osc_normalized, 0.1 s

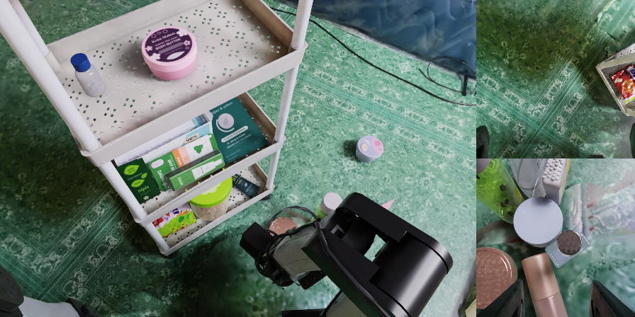R 161 -218 136, 33 -51 -79, -86 -50 -4, 46. L 269 395 489, 46 -1 -89, 2 -100 2, 98. Camera -35 -34 945, 49 -2 -87, -4 -100 0

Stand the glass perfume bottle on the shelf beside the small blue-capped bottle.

[0.000, -0.007, -0.003, -0.009, 0.001, 0.004, 0.07, 0.000, 0.000, 0.000, 0.000, 0.000, 0.000, -1.00]
